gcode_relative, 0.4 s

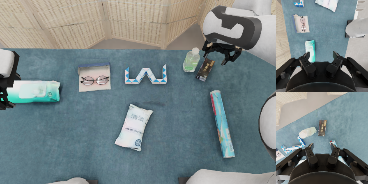R 509 -330 192, -7 5 -100, -45 -89 -1, 65. L 325 382 323, 1 0 -100, -100 0 -1, 85. Camera 67 0 903, 39 -1 -92, -3 -100 0

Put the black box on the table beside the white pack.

T1 G91 G1 X27.5 Y-31.4 Z-8.0 A1.2 B2.6 C-3.0 S64.9
